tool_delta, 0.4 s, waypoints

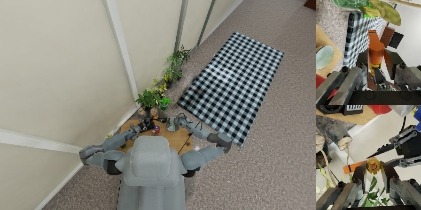R 8 1245 424, -86 44 26, -50 -61 -62, 24. L -25 1252 439, 71 29 64, -3 -90 43, 24. Camera 1557, 2 91 42, 100 -2 0

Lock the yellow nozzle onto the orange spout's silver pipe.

R499499501488499544476 L500500500500500500476
